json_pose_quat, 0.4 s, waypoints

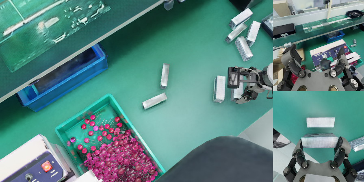R 256 -476 66, 29 29 -91, 72 -69 0, 108. L 354 453 505, 90 -34 -26, -36 -93 -1, 121. Camera 199 25 1060, 25 -18 -95, -59 -81 0
{"right": {"position": [0.256, -0.476, 0.066], "rotation": [0.081, -0.899, -0.385, -0.194], "gripper": 0.108}, "left": {"position": [0.354, 0.453, 0.505], "rotation": [0.109, 0.780, -0.145, 0.599], "gripper": 0.121}}

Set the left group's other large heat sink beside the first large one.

{"right": {"position": [0.259, -0.477, 0.046], "rotation": [0.078, -0.902, -0.379, -0.189], "gripper": 0.082}}
